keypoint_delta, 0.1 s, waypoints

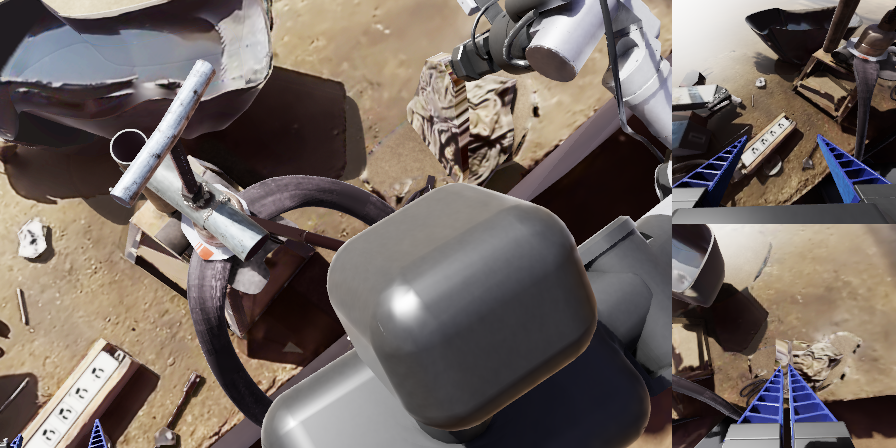R 196 906 554, -35 84 40, 82 8 56, 9. L -377 922 -10, -14 59 79, 98 -1 18, 103. Camera 1168, 0 95 30, 100 0 0

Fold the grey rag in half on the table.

R549510529509501507495499497
